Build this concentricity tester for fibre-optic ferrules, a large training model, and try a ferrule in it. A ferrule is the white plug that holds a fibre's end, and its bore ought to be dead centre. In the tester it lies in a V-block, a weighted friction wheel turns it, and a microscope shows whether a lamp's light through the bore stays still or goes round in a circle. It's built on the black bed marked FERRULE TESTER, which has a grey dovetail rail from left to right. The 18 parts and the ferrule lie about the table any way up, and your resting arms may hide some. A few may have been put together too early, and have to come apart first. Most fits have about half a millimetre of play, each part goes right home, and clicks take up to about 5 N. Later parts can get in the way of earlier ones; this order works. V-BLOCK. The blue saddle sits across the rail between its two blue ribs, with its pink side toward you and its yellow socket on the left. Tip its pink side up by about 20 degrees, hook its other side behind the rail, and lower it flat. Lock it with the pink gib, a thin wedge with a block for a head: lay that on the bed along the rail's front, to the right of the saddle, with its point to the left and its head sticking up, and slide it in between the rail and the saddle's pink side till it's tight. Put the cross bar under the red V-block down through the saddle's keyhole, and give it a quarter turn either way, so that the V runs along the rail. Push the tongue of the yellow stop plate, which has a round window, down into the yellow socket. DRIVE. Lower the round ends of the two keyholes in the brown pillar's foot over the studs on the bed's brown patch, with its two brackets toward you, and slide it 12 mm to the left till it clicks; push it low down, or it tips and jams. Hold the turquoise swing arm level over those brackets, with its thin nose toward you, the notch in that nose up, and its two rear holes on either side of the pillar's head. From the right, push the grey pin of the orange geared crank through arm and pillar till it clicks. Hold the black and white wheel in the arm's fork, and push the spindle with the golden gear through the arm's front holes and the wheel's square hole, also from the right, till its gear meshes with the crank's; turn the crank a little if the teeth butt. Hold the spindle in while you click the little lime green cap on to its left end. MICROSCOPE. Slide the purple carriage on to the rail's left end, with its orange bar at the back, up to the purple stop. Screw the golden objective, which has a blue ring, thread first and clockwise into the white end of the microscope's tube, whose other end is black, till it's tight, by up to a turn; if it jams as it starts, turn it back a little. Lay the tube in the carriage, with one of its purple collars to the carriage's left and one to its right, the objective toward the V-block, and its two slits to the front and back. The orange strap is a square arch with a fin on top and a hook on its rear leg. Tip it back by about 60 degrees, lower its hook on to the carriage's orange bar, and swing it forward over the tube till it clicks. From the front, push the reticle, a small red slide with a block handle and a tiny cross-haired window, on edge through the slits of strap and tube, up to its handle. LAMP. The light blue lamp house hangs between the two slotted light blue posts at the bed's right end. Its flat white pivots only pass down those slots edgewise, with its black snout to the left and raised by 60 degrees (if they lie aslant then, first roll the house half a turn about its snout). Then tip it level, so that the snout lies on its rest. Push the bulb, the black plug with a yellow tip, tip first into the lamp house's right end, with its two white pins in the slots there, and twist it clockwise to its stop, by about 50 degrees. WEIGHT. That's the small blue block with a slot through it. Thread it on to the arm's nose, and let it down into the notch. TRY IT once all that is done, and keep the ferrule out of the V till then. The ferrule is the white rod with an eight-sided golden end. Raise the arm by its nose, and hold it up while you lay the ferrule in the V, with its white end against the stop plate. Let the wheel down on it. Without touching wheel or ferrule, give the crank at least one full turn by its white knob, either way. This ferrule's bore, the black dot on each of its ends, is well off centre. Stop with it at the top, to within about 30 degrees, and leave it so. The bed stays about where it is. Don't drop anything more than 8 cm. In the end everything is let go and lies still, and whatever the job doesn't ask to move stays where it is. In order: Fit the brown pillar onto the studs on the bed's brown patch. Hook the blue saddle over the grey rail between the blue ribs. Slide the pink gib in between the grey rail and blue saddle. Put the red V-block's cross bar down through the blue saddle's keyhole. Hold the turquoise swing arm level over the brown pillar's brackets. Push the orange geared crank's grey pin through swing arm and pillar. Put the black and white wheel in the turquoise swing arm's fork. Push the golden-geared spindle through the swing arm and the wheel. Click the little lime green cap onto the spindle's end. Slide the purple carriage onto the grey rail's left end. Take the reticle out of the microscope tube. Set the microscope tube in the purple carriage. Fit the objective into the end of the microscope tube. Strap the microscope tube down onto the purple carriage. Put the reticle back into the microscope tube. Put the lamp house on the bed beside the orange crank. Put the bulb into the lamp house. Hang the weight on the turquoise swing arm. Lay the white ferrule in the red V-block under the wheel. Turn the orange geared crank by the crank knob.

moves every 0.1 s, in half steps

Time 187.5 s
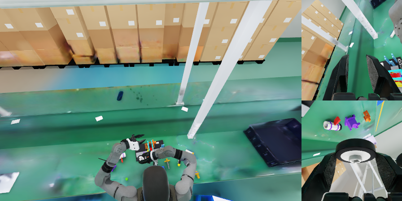C549 R481738316414551493479453415058e563711307 L493692336583526550521568430027e433706282

R536454556493510530490 L546494500513514518500
R543456559493512530490 L547490498516514517500
R546456559500510530490 L541496499513514518500
R553458558504510530490 L539498498512514520500
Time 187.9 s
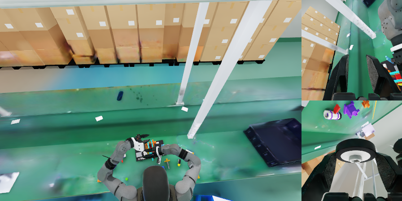C549 R489734324407537495482445419058e569711304 L501691335584530545507576435027e436703287

R560458562509512530490 L543494496515514519500
R552448564520512531490 L541496495517514523500
R543438568530514532490 L544500494520518527500
R528448554526512523490 L532500495515514522500
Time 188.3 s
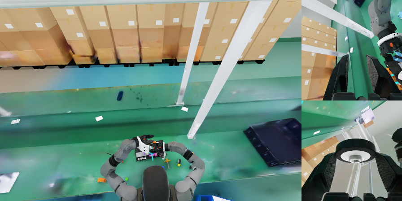C549 R497728333402521503486448416058e574712300 L508690333584537540490582444027e440700292

R516464534518508512490 L526504498515512524500
R508478515509504505490 L527506496517514527500
R505484512507502504490 L527510496520518534500
R505484512505504503490 L520518497521518536500
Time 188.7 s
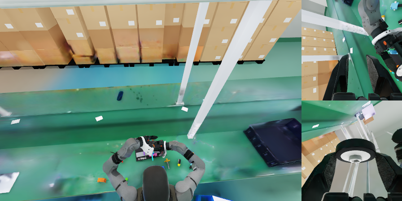C549 R498726335402518505487451414058e574712300 L512691331580547537471585455027e443697295

R505484512506504501490 L504528502519516537500
R501486510506504501490 L496532503518516539500
R501488507 L479540505515518540500
R500492504 L469546506514520542500
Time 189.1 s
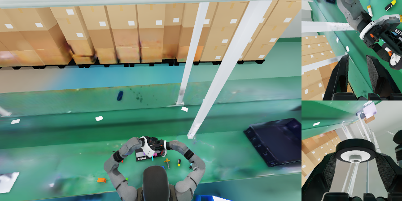C549 R499725336402518506486452413058e574711300 L510697331572561534448579467027e444696296

R501494503 L454554509508518540500
L447556510505516537500
L455546508503512529500
L463536505504512522500
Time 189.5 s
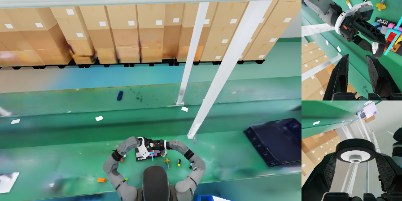C549 R499724336402518507485453413058e574711300 L502706332562573529431568475027e443697295

L470530504502510517500
L473526504501508514500e491486488
L478520504501506512500e491482488
L483516502500504509500
